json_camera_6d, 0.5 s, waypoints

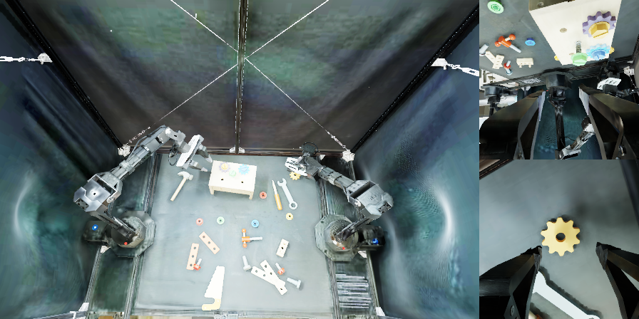R 291 68 1301, 9 23 97, 91 38 -17, 57. L -132 25 1083, 61 56 57, 39 -83 40, 36. Camera 1240, 3 -44 -90
{"right": {"position": [0.291, 0.068, 1.301], "rotation": [0.408, -0.896, 0.175, 0.909, 0.380, -0.174], "gripper": 0.057}, "left": {"position": [-0.132, 0.025, 1.083], "rotation": [-0.695, 0.026, 0.718, 0.385, -0.830, 0.404], "gripper": 0.036}}

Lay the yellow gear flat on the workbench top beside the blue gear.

{"right": {"position": [0.285, 0.080, 1.340], "rotation": [0.393, -0.903, 0.174, 0.916, 0.367, -0.163], "gripper": 0.059}, "left": {"position": [-0.132, 0.025, 1.083], "rotation": [-0.695, 0.025, 0.719, 0.386, -0.830, 0.402], "gripper": 0.035}}
